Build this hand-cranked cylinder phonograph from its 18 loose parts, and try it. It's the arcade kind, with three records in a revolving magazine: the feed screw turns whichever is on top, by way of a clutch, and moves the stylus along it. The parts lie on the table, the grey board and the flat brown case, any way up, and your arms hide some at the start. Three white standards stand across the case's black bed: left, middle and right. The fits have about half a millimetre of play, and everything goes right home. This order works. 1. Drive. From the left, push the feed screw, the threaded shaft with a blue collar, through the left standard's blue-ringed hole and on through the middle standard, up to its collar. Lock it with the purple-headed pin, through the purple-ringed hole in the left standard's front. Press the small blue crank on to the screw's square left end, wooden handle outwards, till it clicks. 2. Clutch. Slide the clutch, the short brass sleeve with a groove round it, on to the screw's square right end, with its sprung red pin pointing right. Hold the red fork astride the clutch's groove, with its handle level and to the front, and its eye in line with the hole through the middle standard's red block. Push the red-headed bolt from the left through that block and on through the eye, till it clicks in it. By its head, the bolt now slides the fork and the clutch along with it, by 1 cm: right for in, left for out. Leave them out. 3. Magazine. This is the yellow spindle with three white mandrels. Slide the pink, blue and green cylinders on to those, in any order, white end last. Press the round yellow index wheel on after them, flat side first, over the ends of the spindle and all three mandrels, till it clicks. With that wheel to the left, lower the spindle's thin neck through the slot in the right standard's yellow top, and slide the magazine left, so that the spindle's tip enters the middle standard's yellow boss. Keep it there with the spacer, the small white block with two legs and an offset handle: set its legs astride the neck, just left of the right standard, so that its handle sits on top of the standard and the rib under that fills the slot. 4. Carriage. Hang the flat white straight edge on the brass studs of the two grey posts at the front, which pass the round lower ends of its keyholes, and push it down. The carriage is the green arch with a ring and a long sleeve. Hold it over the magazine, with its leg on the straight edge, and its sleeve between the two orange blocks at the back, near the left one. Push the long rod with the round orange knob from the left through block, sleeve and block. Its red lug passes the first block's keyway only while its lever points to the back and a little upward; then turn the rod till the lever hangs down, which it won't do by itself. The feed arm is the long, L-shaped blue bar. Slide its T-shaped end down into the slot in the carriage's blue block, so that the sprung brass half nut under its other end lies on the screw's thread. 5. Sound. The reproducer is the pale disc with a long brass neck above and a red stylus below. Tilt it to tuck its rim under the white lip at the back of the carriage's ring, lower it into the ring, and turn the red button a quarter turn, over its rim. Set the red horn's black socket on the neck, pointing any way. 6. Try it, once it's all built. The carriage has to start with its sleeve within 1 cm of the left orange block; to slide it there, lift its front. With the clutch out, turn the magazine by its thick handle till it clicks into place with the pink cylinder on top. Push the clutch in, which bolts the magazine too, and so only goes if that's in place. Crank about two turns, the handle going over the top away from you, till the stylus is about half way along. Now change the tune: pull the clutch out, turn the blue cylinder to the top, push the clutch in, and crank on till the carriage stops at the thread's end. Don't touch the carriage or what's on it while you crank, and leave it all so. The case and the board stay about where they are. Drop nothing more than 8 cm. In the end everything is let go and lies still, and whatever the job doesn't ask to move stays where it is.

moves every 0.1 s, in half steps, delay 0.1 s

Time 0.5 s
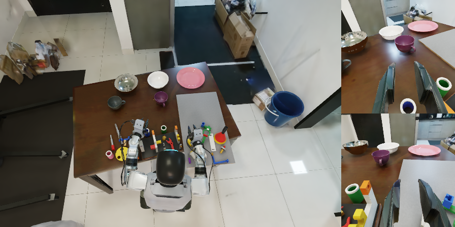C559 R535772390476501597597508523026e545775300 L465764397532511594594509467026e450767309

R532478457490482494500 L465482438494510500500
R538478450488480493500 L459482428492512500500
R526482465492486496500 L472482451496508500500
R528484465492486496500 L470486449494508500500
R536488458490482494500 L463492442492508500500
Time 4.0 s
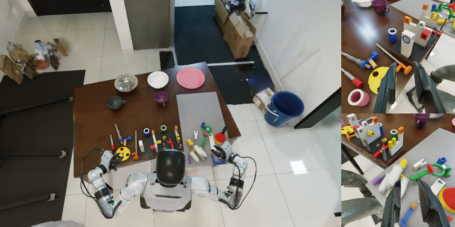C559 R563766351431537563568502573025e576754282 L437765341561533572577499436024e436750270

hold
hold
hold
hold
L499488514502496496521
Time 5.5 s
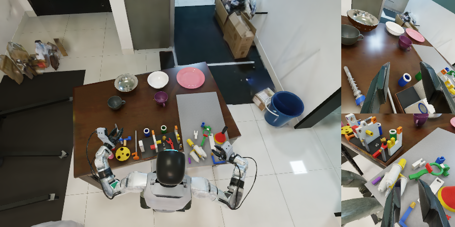C559 R563766351432537563569502573025e576754281 L433752379535511593585454474044e433757297

L580556592450492456500
L599558574446502466500
L613558563447508474500
L624554542447518484500
L631552530448522490500
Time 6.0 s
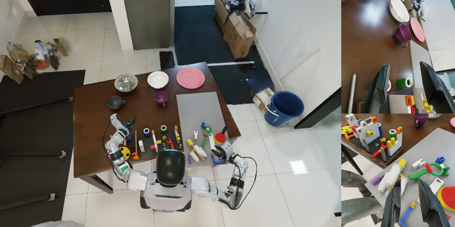C559 R563766351432537563569502573025e576754281 L450762397535534587567426502044e444758320

L637548512448530500500
L640546500450536506500
L635542480453542518500
L631544466453546528500
L612540453462550538500e540456540
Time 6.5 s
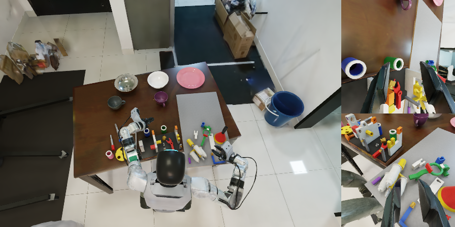C559 R563766351432537563569502573025e576754281 L477773399549564559570431517044e455752334

L592538446466552544500e536456534
L569534443474552549500
L554530446480550555500
L532530451489550559500
L516526457495548560500
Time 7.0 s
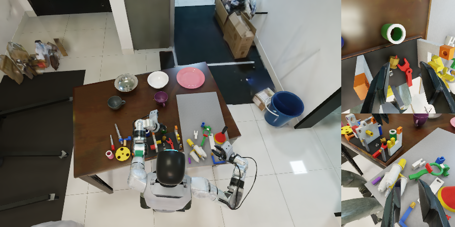C559 R563766351432537563569502573025e576754281 L493783387539589523591460503044e464745340

L499524468503542558500
L495520474506536552500
L493516486510528542500e512502499
L496516490512524536500e504504498
L502504498509516520500
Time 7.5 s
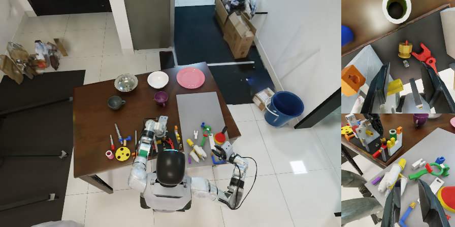C559 R563766351432537563569502573025e576754281 L492790379510598514598493480044e469745341

L512494503506512510500
L510486510506508504500
L508486510506506504500
L506486510506506506500
L506486510506506504500
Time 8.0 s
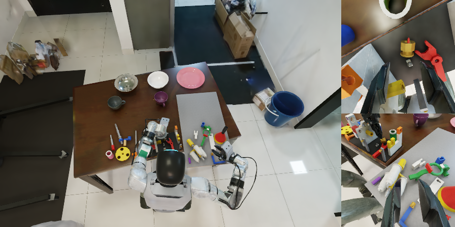C559 R563766351432537563569502573025e576754281 L492792378506599515597498476044e469745340

L506490508506504504500
L504496504
L502496504
L502496502
hold
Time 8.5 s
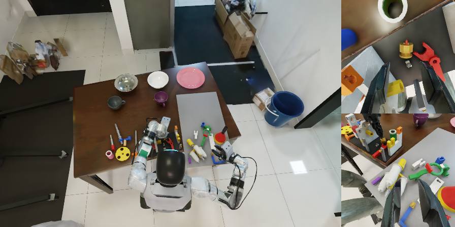C559 R563766351432537563569502573025e576754281 L492791379504598517597500474044e469745341

hold
hold
hold
hold
hold
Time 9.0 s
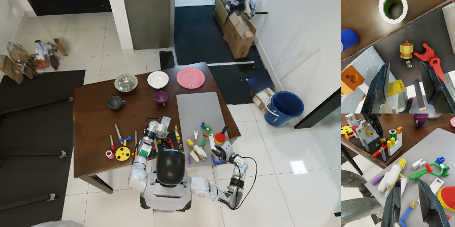C559 R563766351432537563569502573025e576754281 L492790379504598518597501474044e470745341

hold
hold
L502514502
L504528502498500498500
L498536504
L492536504
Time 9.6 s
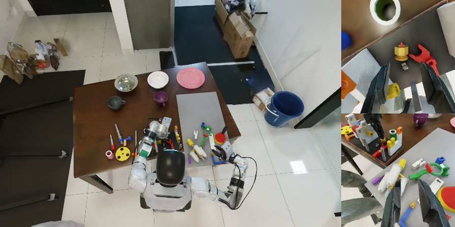C559 R563766351432537563569502573025e576754281 L495793379507598517596498473044e470745341

L490530506
L488524507500496504500
L488520505
L490518504
L490518504
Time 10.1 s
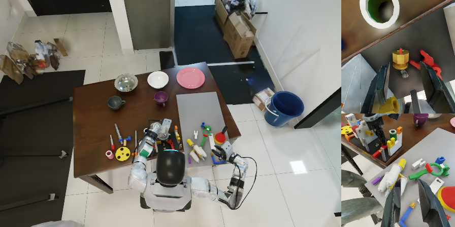C559 R563766351432537563569502573025e576754281 L495798379507598517597497474044e470744341

L490520504
L492514504
L490508502
L492504500
L492504500
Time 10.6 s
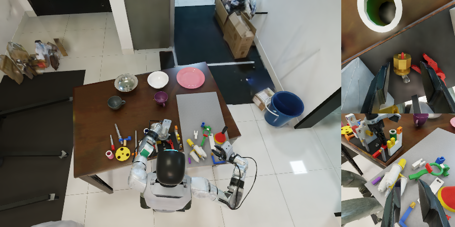C559 R563766351432537563569502573025e576754281 L495800380507598517597498475044e471744341

L492504500
L494504500
L492504500
L494504500
L496502500
hold
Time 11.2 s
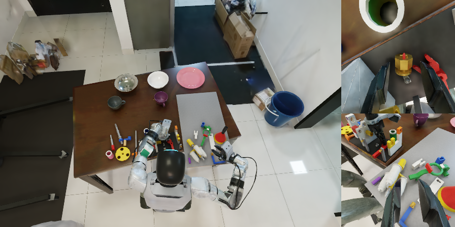C559 R563766351432537563569502573025e576754281 L494801380506598517597499475044e471744341

hold
hold
hold
L500498500500500500467
L500498500500500500467
L500498500500500500480
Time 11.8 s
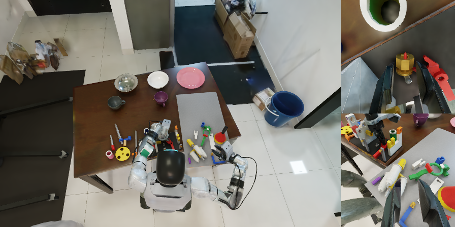C559 R563766351432537563569502573025e576754281 L494801379505598517597499475027e471744341

L502500500500500500489
L502500500500500500489
L500500500500500500489
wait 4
R488498503508494498519 L502480500
R476498505516488493519 L502462500
R458500510528480489510 L510442492500518492490
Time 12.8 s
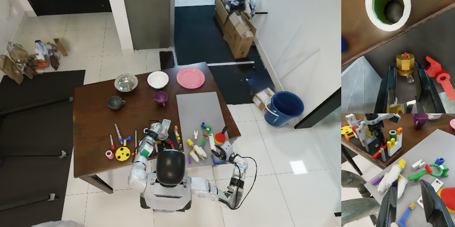C559 R563765352431536563568500574037e575754282 L493799380503599517597501475023e470743341

R446500510533474484500 L511434483501532486490
R435500513541468480500 L513432475501550482490
R425500513547464478500e489520523 L516434465501562478490
R419502516551460476500e489520531 L516438457499570478490
R417502516553460476500 L528442447497576476490
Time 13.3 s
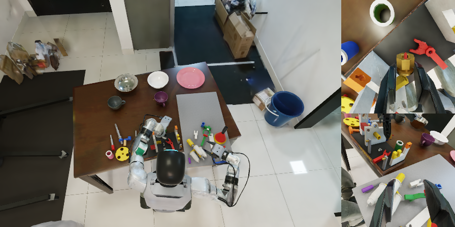C559 R550764355423527557549468581042e572759286 L493785377518597516586493449023e462739342

R419504516553460478500 L524446445497574480490
R419506514551460478500 L514448453499570482490
R418508512551460476500 L510452461499560484490
R416508510551460474500 L511458469501554484490
R416508510551460474500e481504561 L511470473499542486490
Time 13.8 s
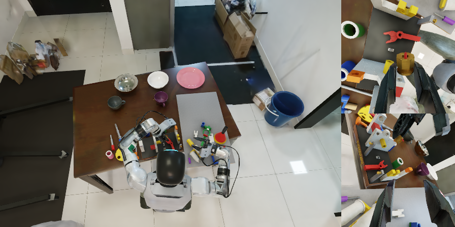C559 R535763359413520545521433571042e568764296 L496772368536593502551482416023e452726343

R416508512551458474500e479498567 L507474484501532488490e484464491
R416510512549460476500 L506484492502518492490e492474494
R416508510549460478500 L504492498500508494490
R426510507543464478500 L508498496496502494490
R436508507539468480500 L504494504
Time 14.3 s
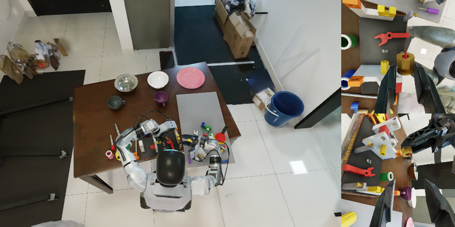C559 R517763364406523526487408536042e562764312 L497768364541591493529480407023e449719342

R448508504529474485500 L504492506
R456506502523478487500 L504492506
R472504499514486493500 L502494506
R482502497508492498500 L502494504
R490498496502494500500 L502496502
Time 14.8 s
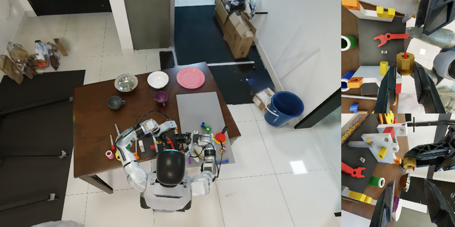C559 R509764365406528517474405516042e556763320 L497768364542590493529479407023e449719342

R490494498
R490494498
R488492497
R492492496
R494494498
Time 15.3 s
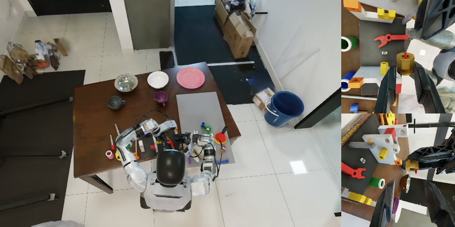C559 R508764365405529516474405515042e556762321 L498767365543590493529479407023e449719342

R496496498
hold
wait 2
R486502505
R474504507
R470508509502500496500
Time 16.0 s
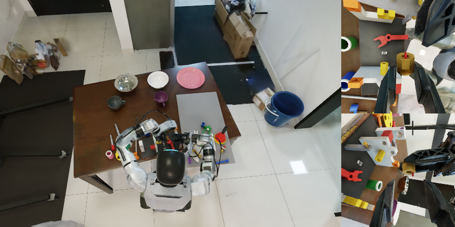C559 R505763365405527514475404514042e555763321 L498767365543590493529479407023e449719342

R476510511
R480510511
R484510509
R488510509
R488508507
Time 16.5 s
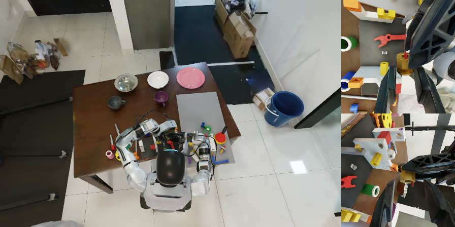C559 R500764366405527514474404513042e550764323 L498767365543590493529479407023e449719342

R486508507
R486510507
R492508504
R498506504
R500504502
